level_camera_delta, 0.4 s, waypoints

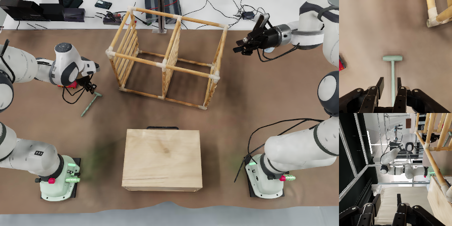R 291 671 610, -94 -5 -35, -4 100 -3, 36. L -431 1060 626, 1 100 -1, 88 -1 -47, 29. Camera 1160, 2 91 42, 100 -2 0

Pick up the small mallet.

R499495499501502501499 L504521498502500501501
